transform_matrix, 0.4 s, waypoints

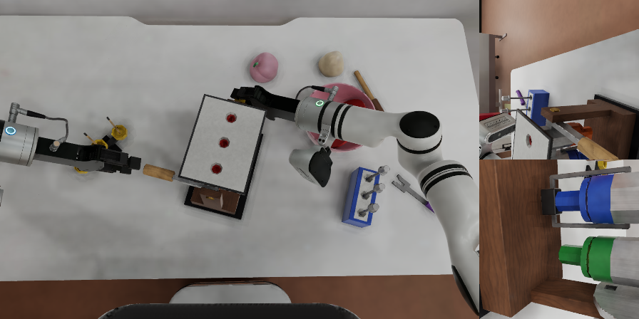R 459 -22 113, 42 76 -49, 13 48 87, 21. L 310 171 172, -4 -84 -54, 3 54 -84, 37. Camera 149 3 782, 27 -3 -96, -1 -100 3
right matrix: -0.896 0.129 0.425 0.459 0.431 0.484 0.762 -0.022 -0.108 0.865 -0.489 0.113; gripper: 0.021
left matrix: -0.999 0.030 -0.043 0.310 0.052 0.541 -0.839 0.171 -0.002 -0.840 -0.542 0.172; gripper: 0.037

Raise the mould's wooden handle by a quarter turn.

right matrix: -0.897 0.130 0.423 0.470 0.430 0.481 0.764 -0.024 -0.104 0.867 -0.487 0.113; gripper: 0.000
left matrix: -0.999 0.029 -0.042 0.309 0.051 0.542 -0.839 0.147 -0.002 -0.840 -0.542 0.158; gripper: 0.038
